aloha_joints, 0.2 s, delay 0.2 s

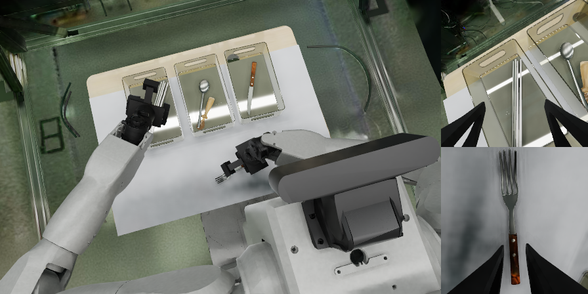R joints -16 -33 65 116 47 -53 78, 277 30 37, -4 20 -98, 97 24 1, 30. L joints 14 66 -42 -116 61 39 -18, 526 277 145, 62 -19 -76, -47 -87 -17, 79. Camera 144 148 1124, 19 -5 -98, -26 -97 0
[0.239, 1.154, -0.737, -2.021, 1.060, 0.679, -0.321, 0.87, -0.271, -0.574, 1.131, 2.032, 0.817, -0.926, 1.361, 0.33]

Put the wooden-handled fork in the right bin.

[0.239, 1.154, -0.737, -2.021, 1.061, 0.678, -0.321, 0.89, -0.239, -0.564, 1.111, 2.011, 0.839, -0.860, 1.368, 0.34]
